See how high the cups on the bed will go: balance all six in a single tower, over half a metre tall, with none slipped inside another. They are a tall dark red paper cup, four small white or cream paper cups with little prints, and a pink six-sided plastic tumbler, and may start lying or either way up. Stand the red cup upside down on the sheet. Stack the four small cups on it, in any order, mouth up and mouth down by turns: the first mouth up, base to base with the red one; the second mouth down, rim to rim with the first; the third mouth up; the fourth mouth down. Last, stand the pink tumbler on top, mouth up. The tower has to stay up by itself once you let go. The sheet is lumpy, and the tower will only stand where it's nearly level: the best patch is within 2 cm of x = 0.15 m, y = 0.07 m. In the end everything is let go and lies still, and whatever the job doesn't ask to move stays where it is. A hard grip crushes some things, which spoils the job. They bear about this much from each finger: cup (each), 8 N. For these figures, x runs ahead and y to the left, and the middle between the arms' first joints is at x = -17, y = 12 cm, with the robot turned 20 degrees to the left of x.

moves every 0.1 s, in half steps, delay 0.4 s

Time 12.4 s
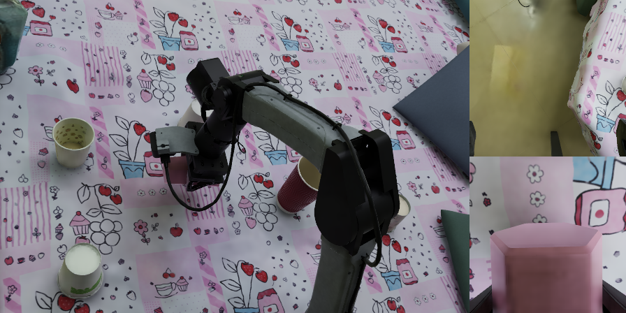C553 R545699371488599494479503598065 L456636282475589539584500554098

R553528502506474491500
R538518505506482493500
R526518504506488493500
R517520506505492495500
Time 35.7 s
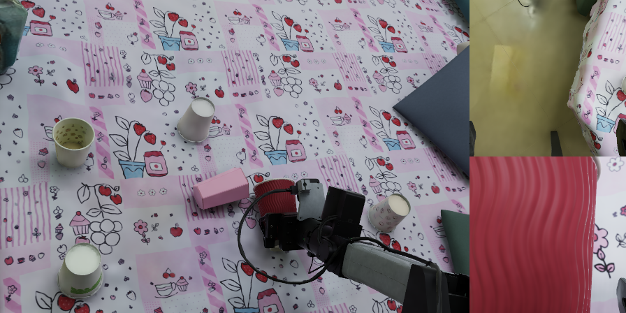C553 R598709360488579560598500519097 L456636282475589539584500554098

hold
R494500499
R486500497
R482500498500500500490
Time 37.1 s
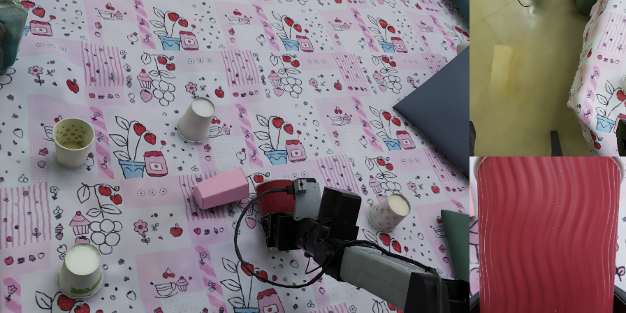C553 R595709360487578562598500520070 L456636282475589539584500554098

hold
R500492500
R500482502
R501464506
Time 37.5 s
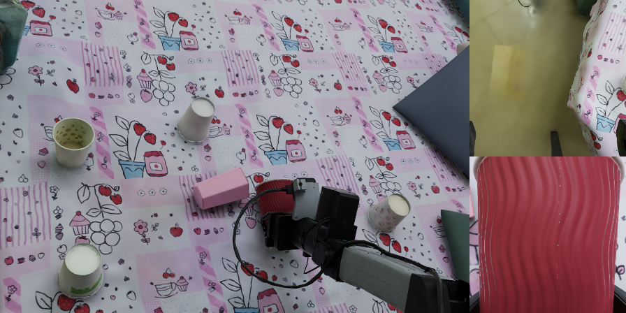C553 R595709360488578562598500519070 L456636282475589539584500554098

R499448512
R501434523510498500500
R501424531514498501500
R500434527512498501500
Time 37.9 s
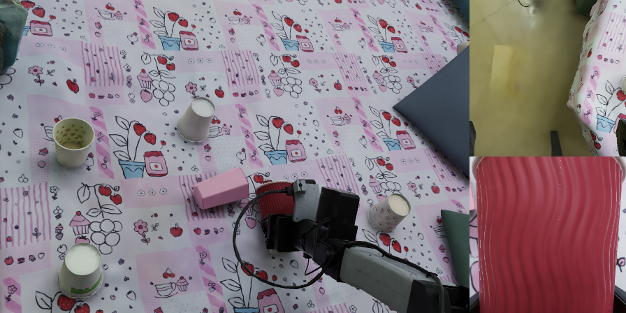C553 R595709357488580559598501519070 L456636282475589539584500554098

R500444525512498501500
R501458523510498500500
R501468523510500500500
R501472521510498500500
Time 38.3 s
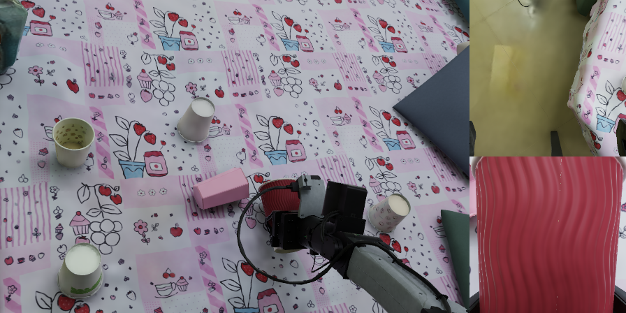C553 R595703357488581557598501519070 L456636282475589539584500554098

R501474521510500500500
R501474521510500500500
R501474521510500500500
R502478517508500500500
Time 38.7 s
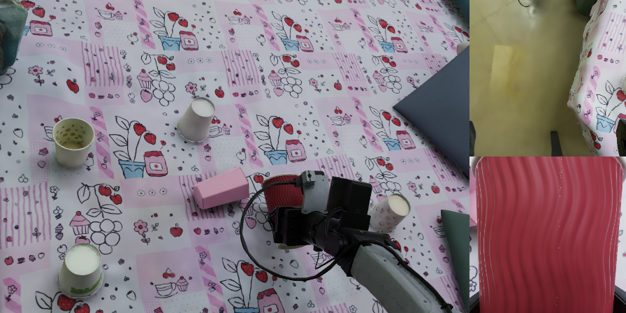C553 R595700357488581558598501519070 L456636282475589539584500554098

R499484512506498499500
R498492508
R499496504
hold
hold
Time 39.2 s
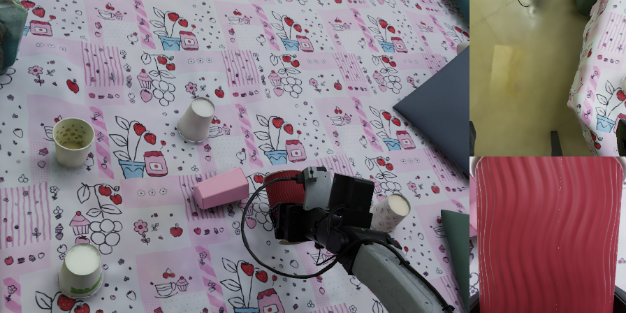C553 R595697359488579560598500519070 L456636282475589539584500554098

hold
R495492495495502503500
R493486488488506505500
R487478476481512510500
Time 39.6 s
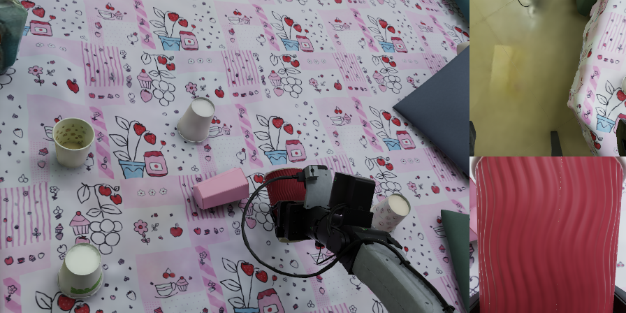C553 R595697359488579561598500519070 L456636282475589539584500554098

R483476469476516513500
R479472458472522516500
R477468449469526517500
R475470443467530517500
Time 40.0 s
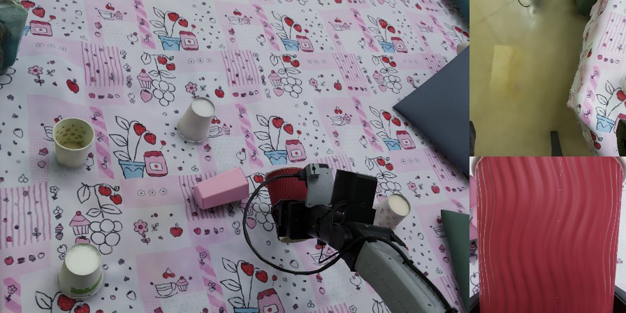C553 R595695358488581558598502519070 L456636282475589539584500554098

R473472442467532519500
R471480442464534520500
R471484442464534520500
R466488443464534522500
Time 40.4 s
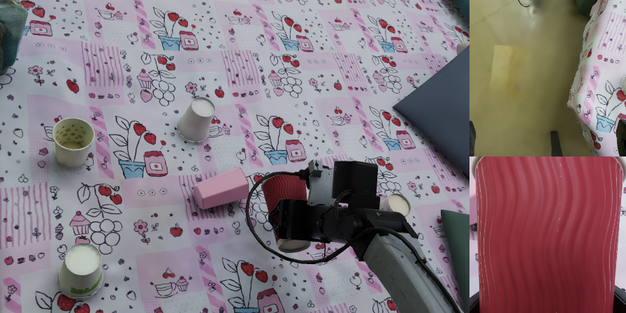C553 R590690350484589544599512511070 L456636282475589539584500554098

R462492444463534524500
R459496449463534526500
R456498452461532526500
R452500458457530525500
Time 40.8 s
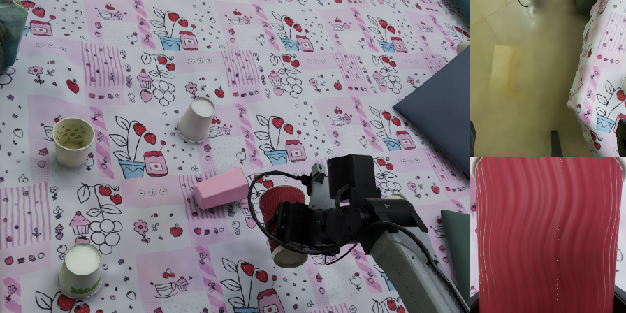C553 R586686340482594528598521494070 L456636282475589539584500554098

R452502462455530526500
R450502468455530526500
R447500471455530526500
R446498477453528524500
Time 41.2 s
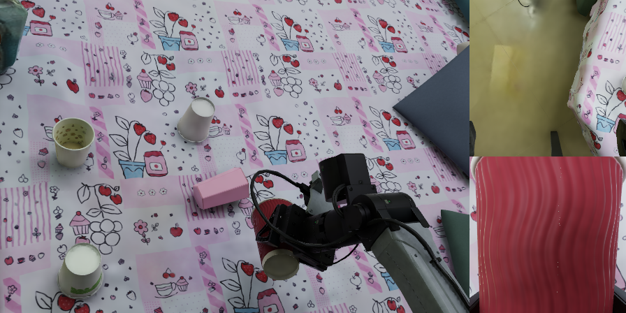C553 R580684332473595515592530476070 L456636282475589539584500554098

R445498479451528523500
R446500485451526523500
R445500489451526523500
R444498495449526523500
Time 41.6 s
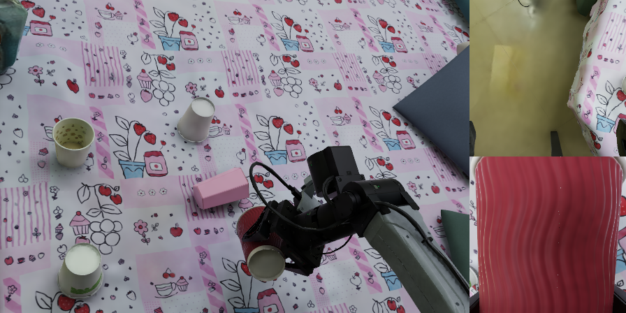C553 R572684329462592502584535458070 L456636282475589539584500554098

R443498499449526523500
R443500505449526523500
R442502509451524523500
R443506515451524523500
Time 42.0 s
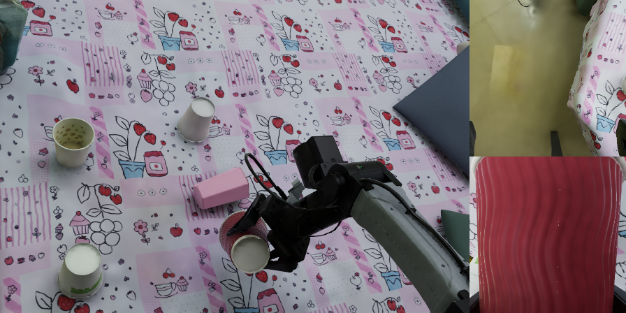C553 R564683329451586488574533441070 L456636282475589539584500554098

R444508518449524523500
R448514518451522523500
R455514516454520520500
R467510509463516516500
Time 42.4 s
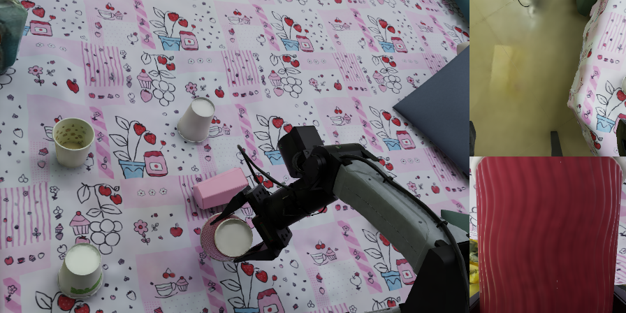C553 R556684332440576476562526426070 L456636282475589539584500554098

R474510506470512513500
R478512505473510510500
R483516504475510509500
R485514501478508507500
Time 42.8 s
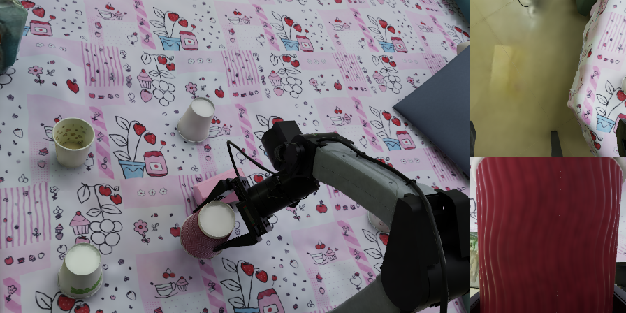C553 R549686337429564469552517416070 L456636282475589539584500554098

R490516498480506506500
R492518498483506504500
R493520496485506503500
R493522494483506502500
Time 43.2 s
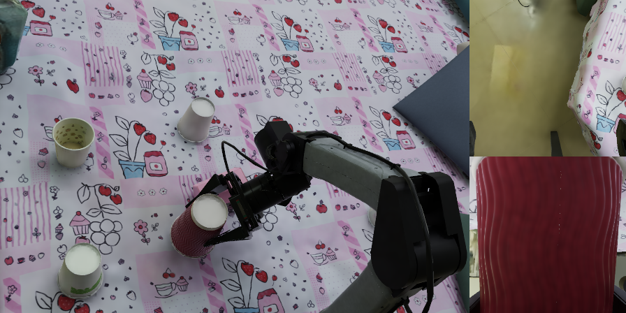C553 R546688339425557467547512413070 L456636282475589539584500554098

R496518489484504500500
R499516485484502500500
R501512486486502499500
R501512486486502499500
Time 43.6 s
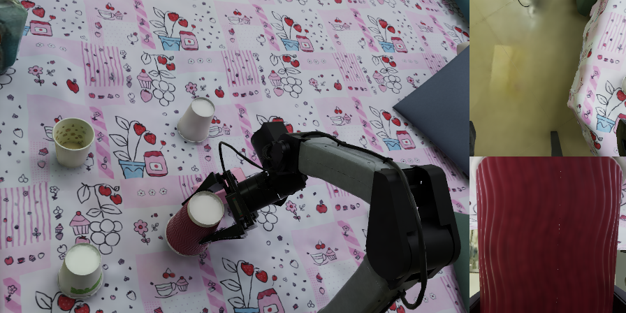C553 R545689341423555468545512412070 L456636282475589539584500554098

R501512486486502499500
R501512486488502499500
R501510488490502500500
R501506488492502500500
R503508488492500498500
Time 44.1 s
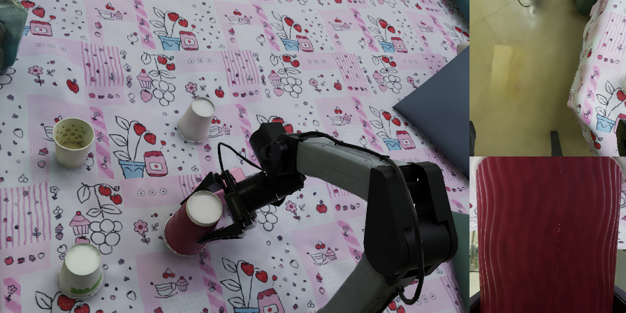C553 R544690341422554467545510411070 L456636282475589539584500554098

R502506490
R502504492
R501502494
R501502496
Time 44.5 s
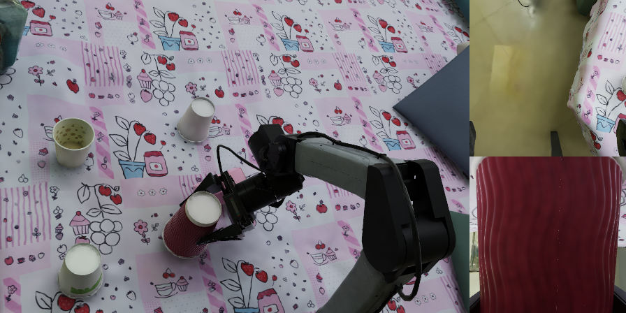C553 R544691341422552466544508411070 L456636282475589539584500554098

hold
hold
hold
hold
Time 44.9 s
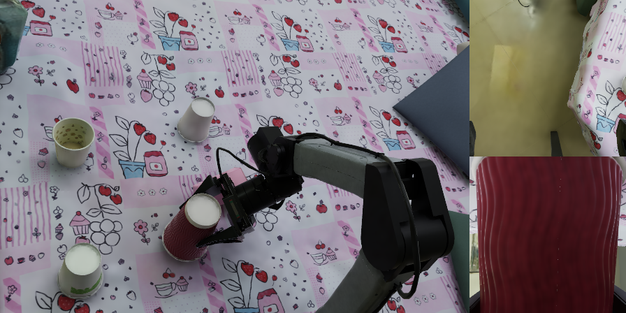C553 R544692340422552465544506410070 L456636282475589539584500554098

R500504498
R502510499500500502500
R502514499
R502516500
R501514502
R499514504505500505500
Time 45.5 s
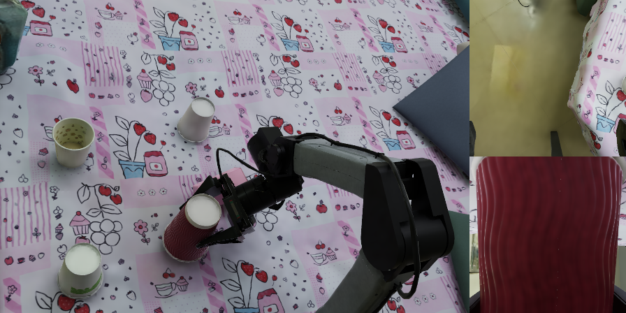C553 R544692340422552465544505410070 L456636282475589539584500554098

R499512506505500505500
R499508506
R499506506
R499506506505500503500
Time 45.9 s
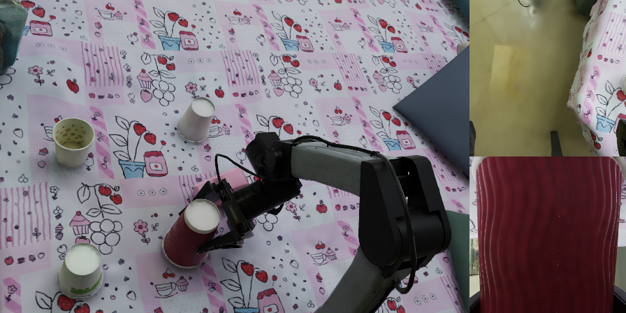C553 R545694338423552463544502410070 L456636282475589539584500554098

R499506506
R499506506
R501506506
R501506506
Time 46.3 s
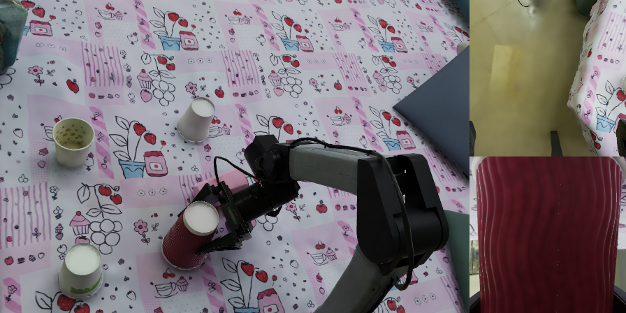C553 R545696338422551463544503410070 L456636282475589539584500554098

R499506506
R501506506
R501504506
R501504506
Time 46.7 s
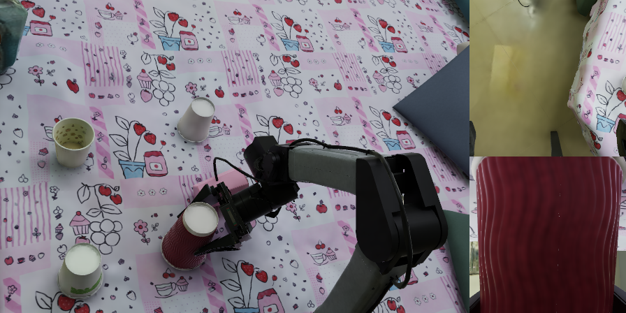C553 R545696338422551464544503410070 L456636282475589539584500554098

R501504506
R501506506
R501504504
R501504502
R503504503
R503504503
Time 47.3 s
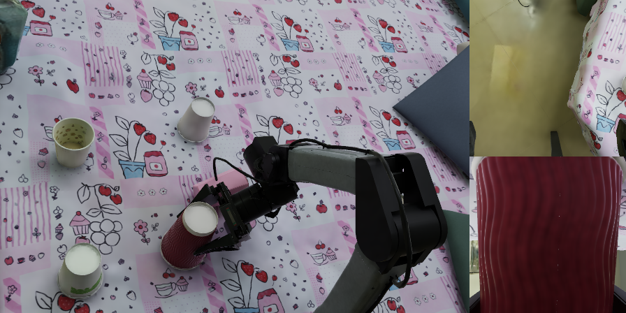C553 R544697338422550464544504410070 L456636282475589539584500554098

R503504503
R500500500
hold
hold
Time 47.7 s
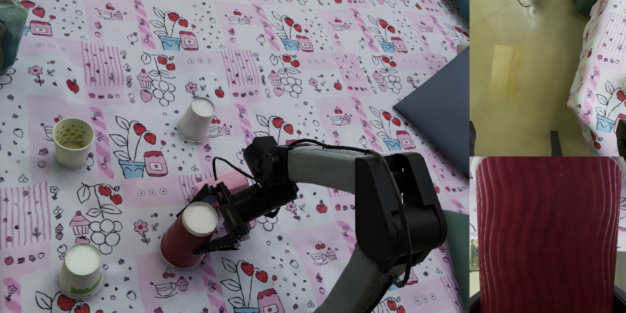C553 R544697339421550464544505410070 L456636282475589539584500554098

hold
R500500500500500500528
R500500500500500500528
R500498498498500500514
R499496498
R498496500
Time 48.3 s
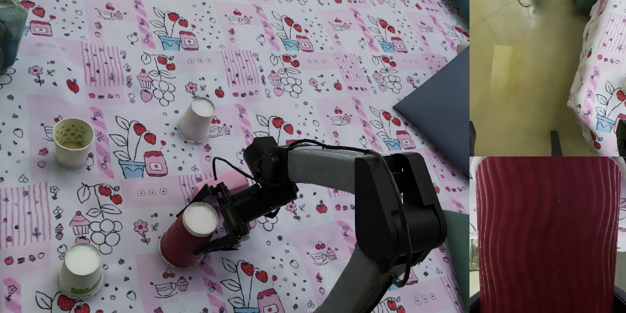C553 R544697339421550464544506410077 L456636282475589539584500554098

R498496500
R503492505
R505490512
R509488514
R511486523
R513484524507498504500
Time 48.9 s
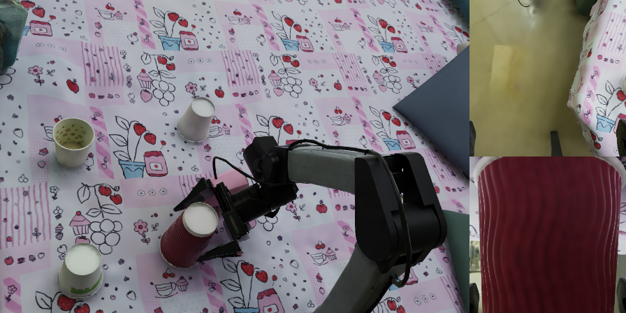C553 R544697339422551464544506411097 L456636282475589539584500554098

R515484524507498504500
R517484525510498502500
R517484525510498502500
R519482525510498502500
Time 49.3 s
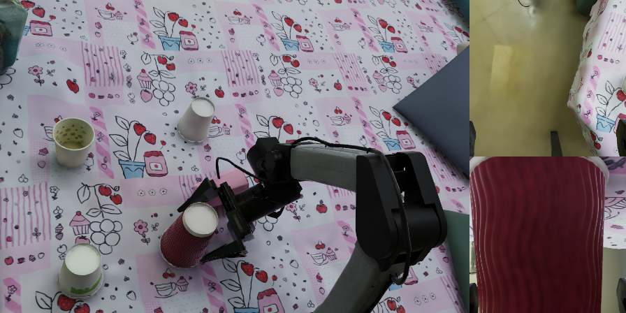C553 R546696339422550463544502410097 L456636282475589539584500554098

R521482525510498502500
R523482526510498502500
R525482526510496502500
R525482526510496502500
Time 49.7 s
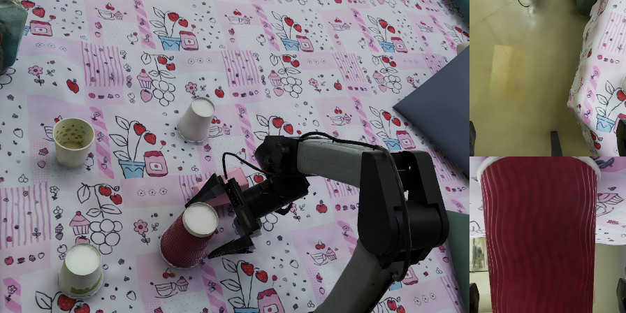C553 R549694340421550463543502410097 L456636282475589539584500554098

R525482526510496502500
R525482526512496503500
R525482526514494503500
R519484525518492502500
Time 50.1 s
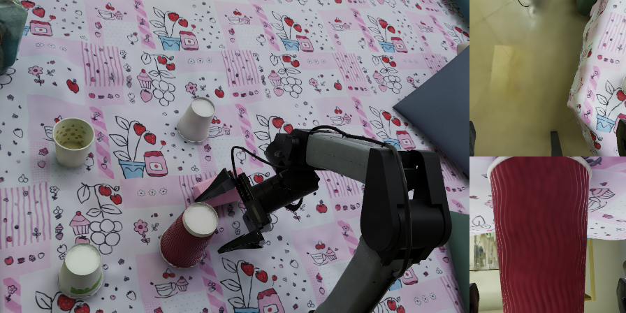C553 R553691342421549463543502410097 L456636282475589539584500554098

R513488522520492503500
R507490520520490503500
R507488522521490505500
R502486527527488507500
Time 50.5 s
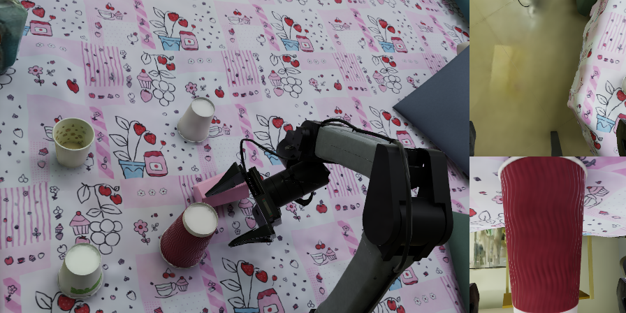C553 R557689344421549464543503410097 L456636282475589539584500554098

R499486529531484507500
R495486530537480507500
R491484531543478508500
R486486532547474509500
